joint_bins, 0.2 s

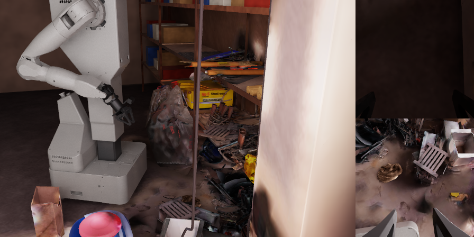R joints 53 -5 1 128 -12 -31 -14, 241 -242 592, 67 -10 -74, -14 -99 0, 42. L joints -24 7 15 -9 -4 -43 13, -139 352 160, 49 0 -87, 0 -100 0, 89. Torso joints -438. Base. Head 0 55. Camera 799 -1833 1222, -17 92 -34, 98 19 0

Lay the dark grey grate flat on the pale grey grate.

128 128 128 128 128 128 128 121 128 129 120 128 136 128 128 253 128 136 128 130 128 128
